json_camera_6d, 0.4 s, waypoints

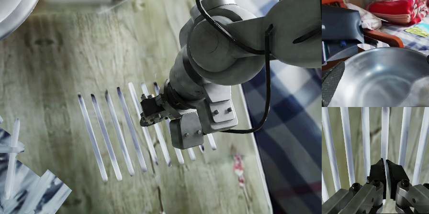R -26 25 943, -39 31 87, -87 20 -46, 7. L -297 -201 633, -9 -83 55, 91 15 38, 100. Camera 849, 39 -31 -87
{"right": {"position": [-0.026, 0.025, 0.943], "rotation": [0.314, 0.930, -0.188, -0.866, 0.200, -0.458], "gripper": 0.007}, "left": {"position": [-0.297, -0.201, 0.633], "rotation": [0.398, -0.537, -0.744, 0.913, 0.150, 0.380], "gripper": 0.100}}

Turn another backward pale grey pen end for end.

{"right": {"position": [-0.016, 0.018, 0.921], "rotation": [0.185, 0.950, -0.253, -0.903, 0.062, -0.425], "gripper": 0.000}, "left": {"position": [-0.297, -0.201, 0.633], "rotation": [0.398, -0.537, -0.744, 0.913, 0.150, 0.380], "gripper": 0.100}}
